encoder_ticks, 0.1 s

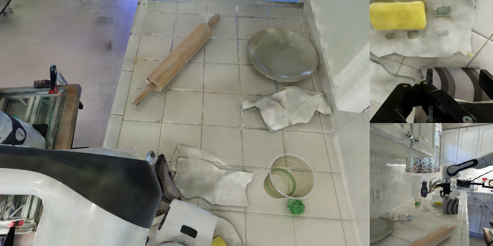R joints 82 -37 -108 -108 -23 106 -125, 469 -291 69, -9 27 -96, -95 -32 0, 65. Camera 508 -305 595, 3 45 -89, 100 -6 0
2985,1632,820,822,1784,3258,623,65

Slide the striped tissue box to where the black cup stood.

2943,1657,857,772,1800,3281,637,66
